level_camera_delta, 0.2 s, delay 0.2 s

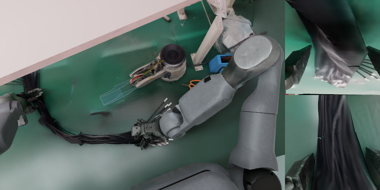R -36 1045 90, -50 86 -7, -15 0 99, 79. L -551 1047 313, -15 84 52, -96 0 -27, 80. Camera 1063, 0 96 27, 100 0 0

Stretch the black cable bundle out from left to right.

R500500499500500500438 L499499501500500500442
